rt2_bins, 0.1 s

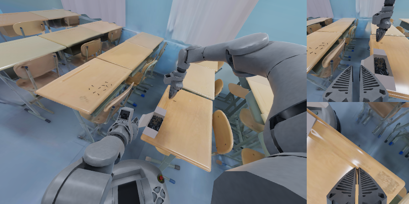R 595 -378 32, 0 0 -100, 100 -1 0, 5. L 384 -56 120, 73 -34 -60, -43 -90 0, 23. Base. Head -18 48. Camera 53 8 613, 63 -29 -72, -26 -95 17

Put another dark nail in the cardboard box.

0 129 128 131 129 128 128 255 128 128 128 128 128 128 205 128 128 128 128 128
